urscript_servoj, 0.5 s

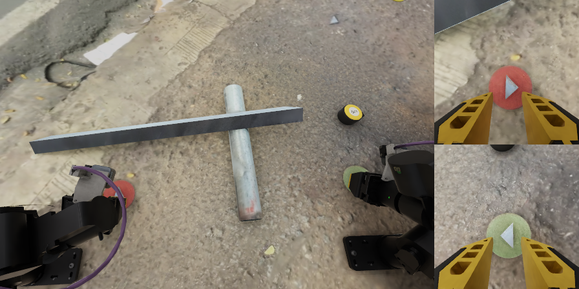R joints 25 34 14 -44 17 31, 159 -377 30, 50 -8 -86, -16 -99 0, 38. L joints -69 64 24 -34 -26 -53, 138 244 24, 51 -8 -86, -21 -98 -3, 39. Camera 49 2 547, 39 -3 -92, -4 -100 2
servoj([0.4401, 0.5953, 0.2523, -0.7754, 0.2906, 0.5361]) # right
rq_move(150) # right
servoj([-1.2028, 1.1204, 0.4252, -0.5865, -0.4604, -0.9168]) # left
rq_move(148) # left

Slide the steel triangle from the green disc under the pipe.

servoj([0.4200, 0.6332, 0.2047, -0.6828, 0.2842, 0.5164]) # right
rq_move(152) # right
servoj([-1.1517, 1.1819, 0.3945, -0.4461, -0.4057, -0.8325]) # left
rq_move(150) # left
